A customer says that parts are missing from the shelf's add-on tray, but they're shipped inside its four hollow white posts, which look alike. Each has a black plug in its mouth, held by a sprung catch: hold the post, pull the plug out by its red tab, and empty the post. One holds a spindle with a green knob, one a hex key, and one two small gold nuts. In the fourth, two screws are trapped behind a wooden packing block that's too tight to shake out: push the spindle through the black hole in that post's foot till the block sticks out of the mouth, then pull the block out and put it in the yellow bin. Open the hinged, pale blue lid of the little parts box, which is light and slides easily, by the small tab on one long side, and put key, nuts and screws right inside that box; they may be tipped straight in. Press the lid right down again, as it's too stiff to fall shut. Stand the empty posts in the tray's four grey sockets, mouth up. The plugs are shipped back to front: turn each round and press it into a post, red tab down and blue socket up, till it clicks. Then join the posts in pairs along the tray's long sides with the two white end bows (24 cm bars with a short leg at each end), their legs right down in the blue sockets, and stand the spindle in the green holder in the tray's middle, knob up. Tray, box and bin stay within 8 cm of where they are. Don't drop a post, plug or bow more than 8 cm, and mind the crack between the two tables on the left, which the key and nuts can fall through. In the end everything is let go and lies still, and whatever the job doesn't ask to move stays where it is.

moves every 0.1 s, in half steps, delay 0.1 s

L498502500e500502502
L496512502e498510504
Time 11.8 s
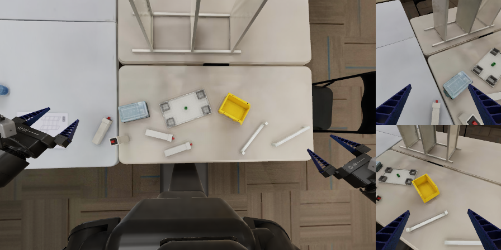C588 R625625237459558570587503549104e611562141 L397625262532556577592501461103e381592145

L492526505498500498500e499522510
L491538507493500495500e498534518
L491550509493502495500e496542524
L497562512491504495500e499548530
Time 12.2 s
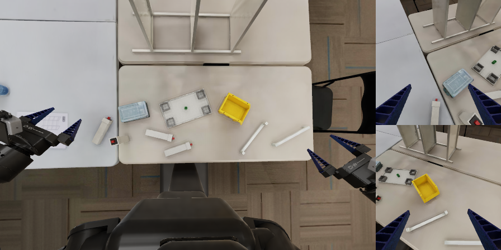C588 R625625237459558570587503549104e611562141 L396631262533558575592499461103e381596147

L508576515489506493500e500554540
L520584520487512493500e501560550
L534596521483516494500e504560560
L549600523483518496500e507558570
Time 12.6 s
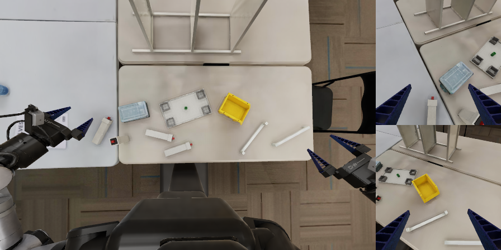C588 R625625237459558570587503549104e611562141 L398648265540563566589492455103e381608156

L565604521482524498500e512556577
L578602518478530500500e517552589
L588596517476534502500e520544596
L592590513479538506500e524534600
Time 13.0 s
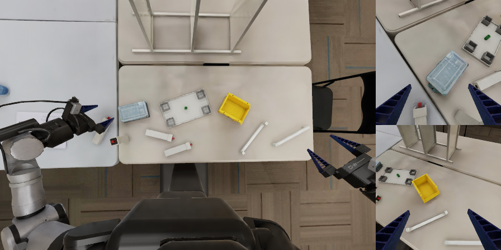C588 R625625237459558570587503549104e611562141 L414672269552574543576483438103e385619176

L587582507479542512500e531524601
L581574502478544516500e535514605
L569560503480544522500e539504603
L550548501481542526500e540494598
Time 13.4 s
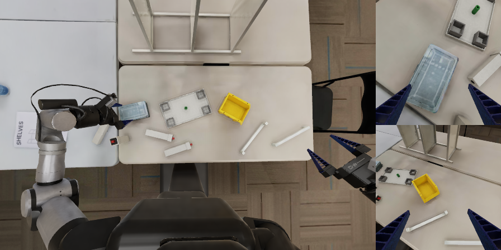C588 R625625237459558570587503549104e611562141 L429687269552583518559480422103e390623194

L534536500483542528500e542486592
L515524505485540532500e543480584
L499512508487536533500e542474574
L489500513491530533500e537472565
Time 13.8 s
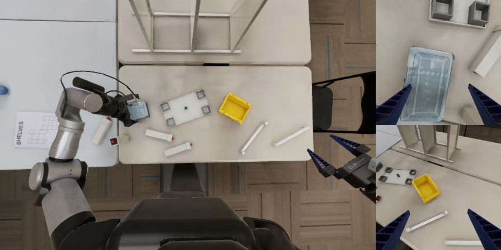C588 R625625237459558570587503549104e611562141 L434694270530595491535480408103e400619214

L482494516493526531500e534472553
L478488516495522527500e531472545
L478486516496516522500e524476536
L483488514498510516500e519482524
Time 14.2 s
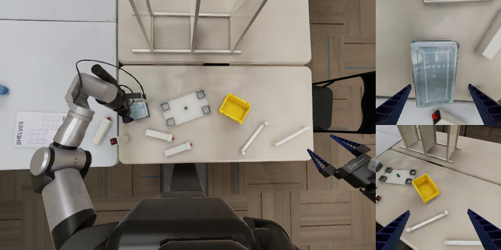C588 R625625237459558570587503549104e611562141 L429692273509598484524482405103e406614223

L491492507499506510500e512490515
L496496502e505496506
hold
hold
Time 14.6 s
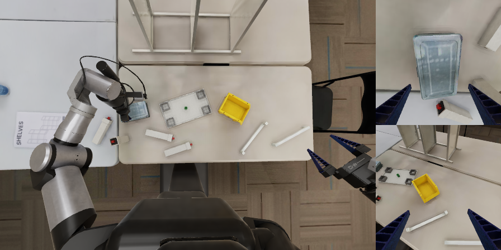C588 R625625237459558570587503549104e611562141 L428691273504599483522483404103e408613225

hold
hold
hold
Le502500502
Le502500502
Le502500502
Le502500502
hold
hold
hold
hold
Le502500502
Le502500502
Le502500502
Le502500502
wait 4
L501530494
L501558490
L498564484
L499554488
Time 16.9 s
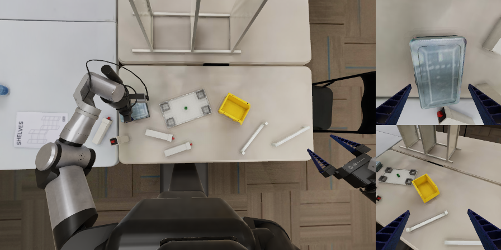C588 R625625237459558570587503549104e611562141 L428698273504599484522483404103e409615225

L499530492e504500502
L497510494e498492504
L492498503
hold
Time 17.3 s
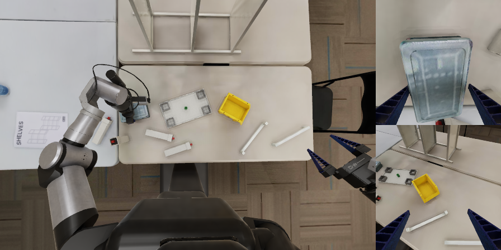C588 R625625237459558570587503549104e611562141 L429704271504598483522483404103e410617225

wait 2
L500528496
L501556490
L502564482
L499556486
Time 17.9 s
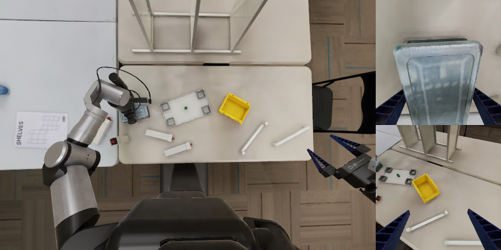C588 R625625237459558570587503549104e611562141 L429709271504599484522483404102e411619224

L500500500
L500500500500500500500
L500504502
hold
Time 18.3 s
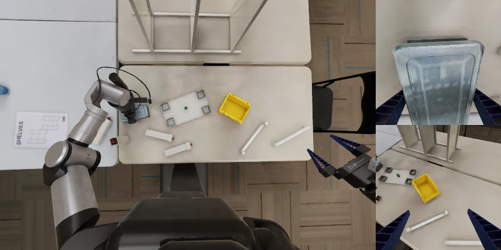C588 R625625237459558570587503549104e611562141 L429709272504599485522484404102e411619225

hold
L501530494
L503558490
L500500500
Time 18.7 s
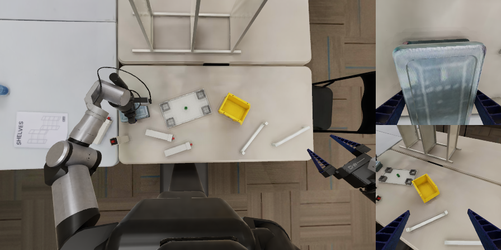C588 R625625237459558570587503549104e611562141 L429710272504599485522484404102e412619225

L500500500
hold
hold
hold
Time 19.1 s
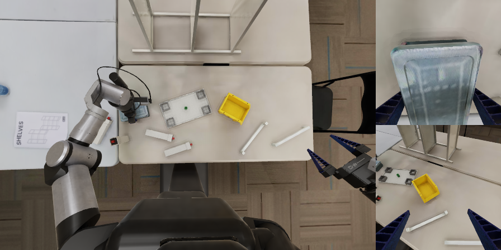C588 R625625237459558570587503549104e611562141 L429710272504599485522484404102e409619223

L500492500517500504500
L500486500531500507500
L505484489537504506500
L507482491541504508500
L509482487543504510500
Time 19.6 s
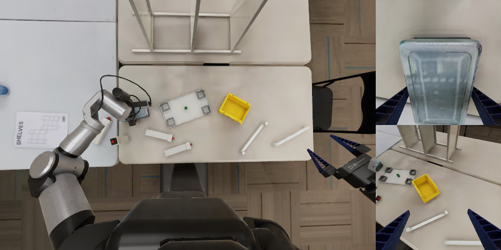C588 R625625237459558570587503549104e611562141 L428706273497599513523513404102e399619213

L510484483543504508500
L512486479541504508500
L510486479541502508500
L512488477541502508500
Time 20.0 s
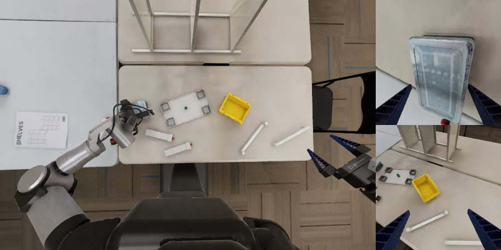C588 R625625237459558570587503549104e611562141 L429701272490588545520547414102e392621201

L509490475541502510500
L511496471541502508500
L511498469539502508500
L509500469539500508500
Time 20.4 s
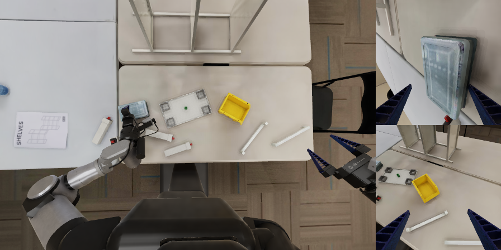C588 R625625237459558570587503549104e611562141 L430698270484567573515574435102e392628188

L507500471541500508500
L501506470539500510500
L503508470539500510500
L501508472539498512500
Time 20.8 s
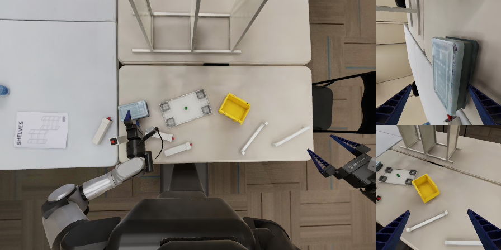C588 R625625237459558570587503549104e611562141 L431696266481541589510591460102e397635178

L499510472539498512500
L500510476531500511500
L498512480523500510500
L497508490513500505500
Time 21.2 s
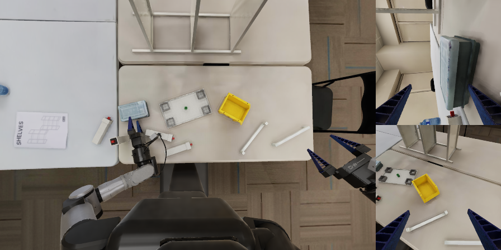C588 R625625237459558570587503549104e611562141 L432695262478510597503599490101e406642174

L497512494
L497510494
L497508494
L497510494
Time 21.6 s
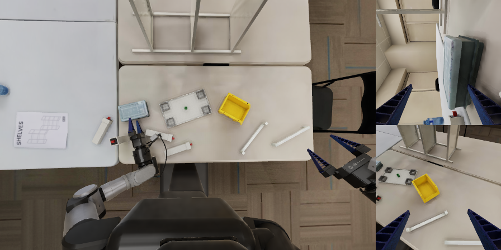C588 R625625237459558570587503549104e611562141 L432695262479509597502600492100e408643174

L497508494
L497508494
L497510494
L499510494
L499508494
L497508494
L497510494
L499510494
L500492484
L504474476
L504470479496500496500
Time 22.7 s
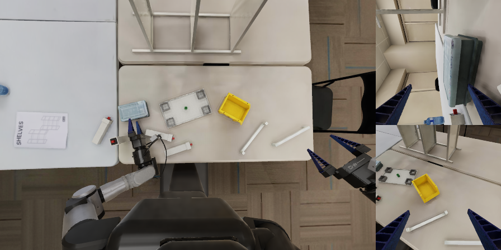C588 R625625237459558570587503549104e611562141 L432693260479510597502600490102e407643173

L503478488492500497500
L500488496481500496500
L496494504473498493500
L495492513456498486500
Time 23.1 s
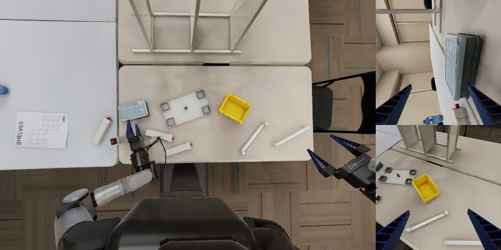C588 R625625237459558570587503549104e611562141 L432690258478521595504598479102e401638172

L496494517440500484500
L499482528436502480500
L500480534433500479500
L498484542426500480500e468428614
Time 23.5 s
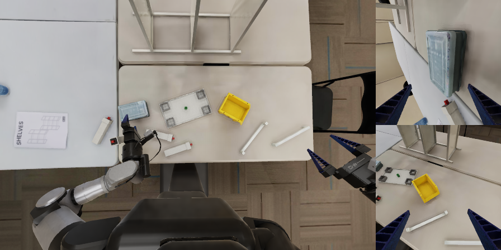C588 R625625237459558570587503549104e611562141 L429692260481562576513578439102e391628180

L499486550417502478500e485424630
L500492554407502475500e506430638
L498494559399500472500e536440655
L502496560396498468500e569454664
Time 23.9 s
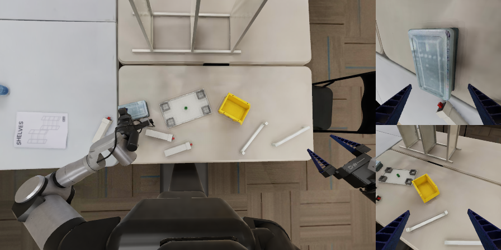C588 R625625237459558570587503549104e611562141 L427696264486590542518544412102e390620197

L512496561398496462500e608464672
L520492554420494466500e611470645
L522492538439494472500e611470619
L514492523464494484500e574478573
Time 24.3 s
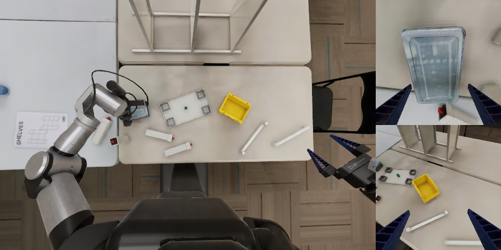C588 R625625237459558570587503549104e611562141 L426698272499600492520492402102e402616219

L503494512487494493500e533488531
hold
hold
hold
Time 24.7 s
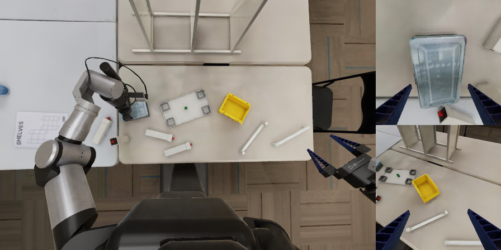C588 R625625237459558570587503549104e611562141 L428697274505598482522481404102e410613227

hold
L498516498496500500500
L500530498494500501500
L504524498
L502512496
L502510496
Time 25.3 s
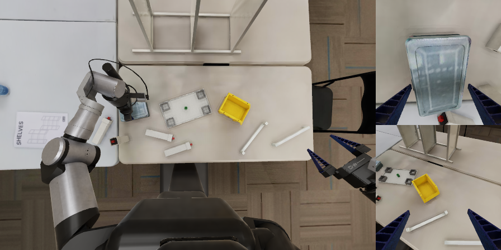C588 R625625237459558570587503549104e611562141 L428701273505598479522479405102e413614228

L501512494502500502500e490496497
L504514496506500501500e483494494
L498512500506502501500
L502508498502502500481
